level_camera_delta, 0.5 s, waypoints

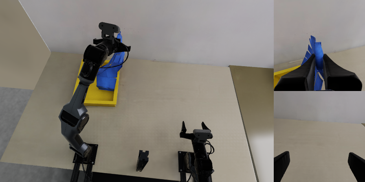R 327 861 287, 4 28 96, 100 -1 -4, 100. L -79 545 580, 25 46 85, 96 -1 -28, 12. Camera 1032, 2 87 50, 100 -2 0

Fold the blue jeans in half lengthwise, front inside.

R519495500489511498494 L544447465516513494488
